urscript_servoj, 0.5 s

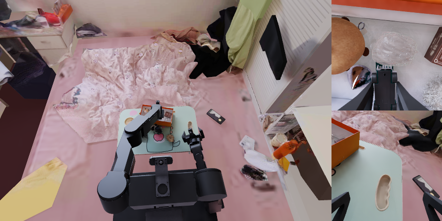R joints 4 11 5 -106 6 2 31, 442 -222 101, 94 1 -34, 12 -95 29, 99. L joints 66 7 -89 25 85 26 -61, 603 16 29, 12 1 -99, -11 -99 -2, 29. Camera -150 -9 1304, 54 -3 -84, -7 -100 -1
servoj([0.0740, 0.1965, 0.0911, -1.8491, 0.1016, 0.0362, 0.5403]) # right
rq_move(2) # right
servoj([1.1486, 0.1156, -1.5617, 0.4415, 1.4861, 0.4624, -1.0721]) # left
rq_move(181) # left

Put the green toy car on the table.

servoj([1.1609, 0.1072, -1.5610, 0.4614, 1.4860, 0.4736, -1.0840]) # left
rq_move(201) # left
